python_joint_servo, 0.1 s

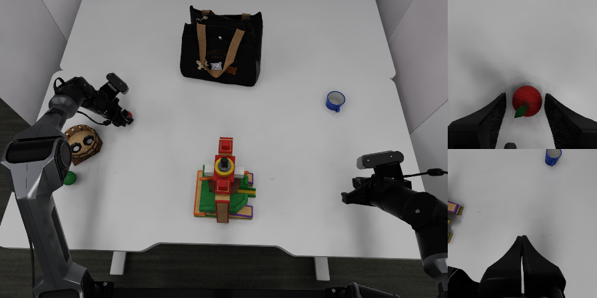R joints -17 58 -34 23 40 -41, 252 -311 179, 55 13 -82, 23 -97 -1, 0. L joints 7 131 -100 -24 48 65, 513 320 29, 28 -24 -93, -68 -73 -2, 52. Camera -3 -9 848, 44 1 -90, 3 -100 0
right.servo_j([-0.305, 1.020, -0.599, 0.394, 0.692, -0.720])
right.gripper.move(0.000)
left.servo_j([0.130, 2.287, -1.753, -0.411, 0.835, 1.129])
left.gripper.move(0.052)

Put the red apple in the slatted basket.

left.servo_j([0.109, 2.296, -1.731, -0.392, 0.834, 1.114])
left.gripper.move(0.047)
